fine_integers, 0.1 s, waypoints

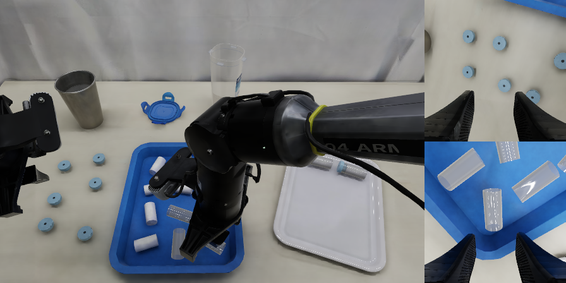R 232 -26 77, 1 0 -100, 84 -54 1, 35. L 295 256 154, 43 0 -90, -86 -30 -41, 36. Camera 19 -16 506, 68 0 -73, 1 -100 1
23226,-2639,7718,27510,15096,130,3539,29456,25574,15368,-22809,16825,-5189,3601

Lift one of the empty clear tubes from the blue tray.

22703,-1828,7179,27325,15321,-170,3463,29709,25219,14921,-22668,17188,-4868,3621
